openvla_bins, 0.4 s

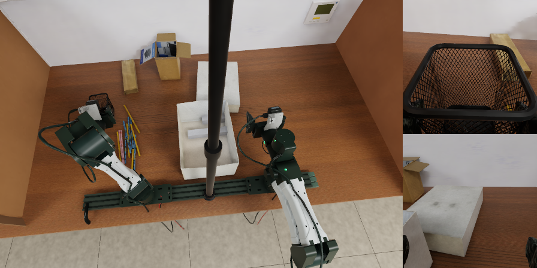R 224 -81 827, -21 -83 52, 98 -16 13, 93. L -432 -105 924, -18 -74 64, 98 -18 7, 73. Camera 890, -2 -46 -89

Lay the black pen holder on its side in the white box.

128 128 128 128 128 128 255 169 122 89 124 132 166 88
